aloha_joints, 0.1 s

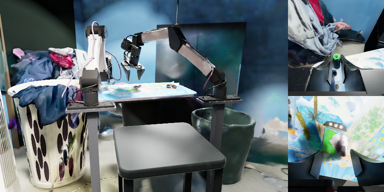R joints 44 144 137 -62 8 25, 393 59 71, 35 14 -93, 30 -95 -3, 73. L joints -11 127 46 83 -1 0, 511 211 78, 98 -18 3, -18 -98 0, 20. Camera -937 274 286, 95 -20 -24, -21 -98 0
[-0.198, 2.217, 0.798, 1.454, -0.012, 0.003, 0.24, 0.771, 2.511, 2.384, -1.089, 0.142, 0.441, 0.84]

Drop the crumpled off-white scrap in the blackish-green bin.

[-0.200, 2.212, 0.801, 1.447, -0.018, 0.001, 0.00, 0.770, 2.508, 2.379, -1.086, 0.141, 0.439, 0.84]
